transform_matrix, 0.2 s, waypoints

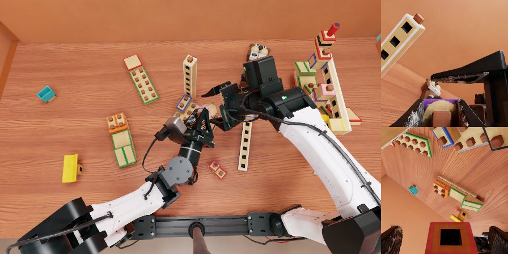R 324 -27 221, 23 69 -68, -79 -27 -55, 69. L 300 0 239, 95 -29 7, -25 -67 70, 30. Camera 60 34 796, 34 -1 -94, -3 -100 0
right matrix: 0.570 -0.787 0.234 0.324 -0.665 -0.274 0.695 -0.027 -0.483 -0.552 -0.680 0.221; gripper: 0.069
left matrix: 0.158 -0.252 0.955 0.300 0.688 -0.666 -0.290 0.000 0.709 0.702 0.068 0.239; gripper: 0.030

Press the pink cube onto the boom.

right matrix: 0.564 -0.793 0.229 0.323 -0.670 -0.278 0.688 -0.028 -0.483 -0.542 -0.688 0.215
left matrix: 0.158 -0.253 0.954 0.300 0.687 -0.666 -0.291 0.000 0.709 0.702 0.069 0.239; gripper: 0.000
